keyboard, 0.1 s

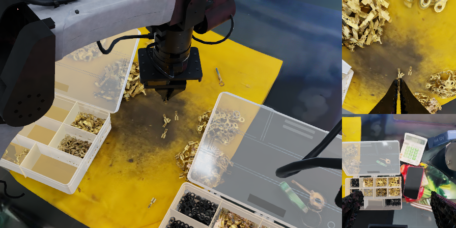R 234 433 166, 24 88 41, 86 0 -51, 94. L -14 677 468, -10 100 -1, 99 10 10, 6. Camera 739, -1 85 53, 100 1 0

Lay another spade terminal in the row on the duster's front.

L> d1 r1 s13 e2 x3
